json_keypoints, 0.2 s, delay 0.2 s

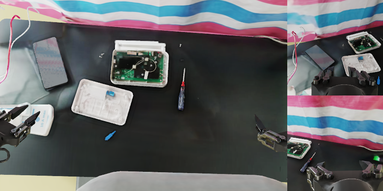R 292 -331 205, 77 22 -60, 27 -96 -1, 89. L 282 288 182, 64 -38 -67, -44 -89 8, 38. Camera 114 -10 1088, 23 1 -97, 3 -100 0
{"right": {"points": [199.2, -357.2, 276.7, 276.7, -278.0, 205.2, 306.5, -383.3, 204.6]}, "left": {"points": [204.7, 332.7, 262.5, 268.6, 261.7, 184.3, 294.5, 313.7, 179.8]}}

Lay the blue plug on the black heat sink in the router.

{"left": {"points": [222.6, 241.5, 216.6, 238.7, 175.9, 114.7, 273.3, 208.4, 110.3]}}
